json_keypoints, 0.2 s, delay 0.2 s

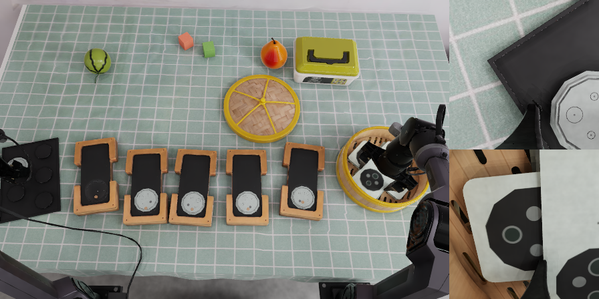R 304 -399 40, -1 1 -100, -75 -67 0, 73. L 338 547 21, 28 -11 -95, -36 -93 0, 71. Camera 9 -4 872, 40 -1 -91, -1 -100 1
{"right": {"points": [304.7, -400.2, 160.5, 338.8, -368.0, 40.6, 269.3, -430.0, 40.4]}, "left": {"points": [304.7, 559.9, 135.2, 322.0, 503.9, 21.0, 354.5, 589.2, 20.5]}}

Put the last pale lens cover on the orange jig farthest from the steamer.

{"right": {"points": [305.6, -400.4, 156.5, 335.6, -371.9, 36.5, 274.1, -426.7, 36.4]}, "left": {"points": [305.6, 557.3, 135.3, 328.3, 515.9, 20.9, 349.8, 572.1, 20.7]}}
